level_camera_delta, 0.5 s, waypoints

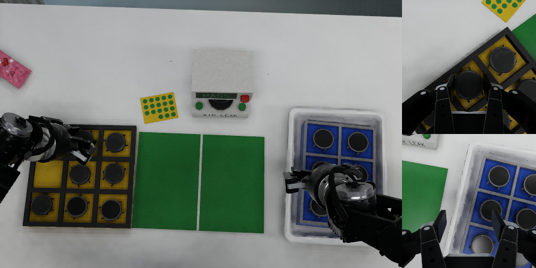R 217 966 212, -6 90 42, 99 0 14, 64. L -262 1062 307, 27 90 33, 78 -1 -62, 46. Camera 1101, 0 96 28, 100 0 0

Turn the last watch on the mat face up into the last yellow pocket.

R500500500500500500501 L455484500499493502482
